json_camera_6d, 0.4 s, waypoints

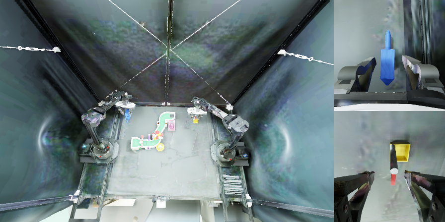R 237 66 1254, -3 60 80, 100 2 2, 43. L -340 17 1257, -6 69 72, -99 -12 3, 51. Camera 1226, 2 -45 -90
{"right": {"position": [0.237, 0.066, 1.254], "rotation": [0.010, -0.802, 0.597, 1.000, 0.025, 0.017], "gripper": 0.043}, "left": {"position": [-0.340, 0.017, 1.257], "rotation": [-0.111, 0.712, -0.694, -0.992, -0.124, 0.031], "gripper": 0.051}}

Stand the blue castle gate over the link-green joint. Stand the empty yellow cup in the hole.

{"right": {"position": [0.241, 0.060, 1.251], "rotation": [0.020, -0.808, 0.589, 0.999, 0.034, 0.013], "gripper": 0.044}, "left": {"position": [-0.338, 0.019, 1.259], "rotation": [-0.120, 0.705, -0.699, -0.990, -0.135, 0.034], "gripper": 0.050}}
